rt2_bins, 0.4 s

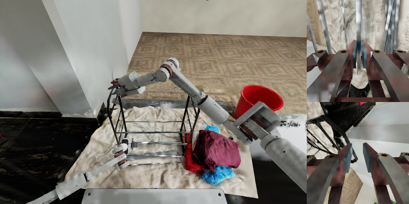R 643 197 598, 43 70 -57, 30 49 82, 21. L 615 146 150, 57 -9 -82, -82 1 -58, 8. Base. Camera 113 1 1051, 71 0 -71, 0 -100 0

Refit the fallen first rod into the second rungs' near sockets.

0 128 128 128 128 128 128 255 128 128 128 128 128 128 239 128 128 128
